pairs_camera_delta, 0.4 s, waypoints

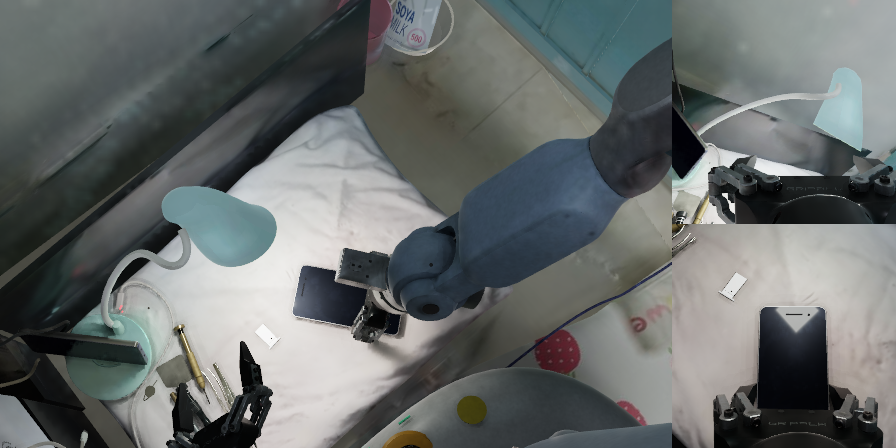R 33 109 1359, -24 18 95, 20 -95 23, 77. L -142 157 1099, -18 -79 59, 72 -52 -47, 104. Camera 1352, 0 -25 -97

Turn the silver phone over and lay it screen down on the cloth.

R: position x=+0 y=+1 z=-3 rotation rx=-0.1 ry=-0.1 rz=+0.2 grip=-12 | L: position x=+24 y=-15 z=+33 rotation rx=+1.6 ry=+8.2 rz=+2.0
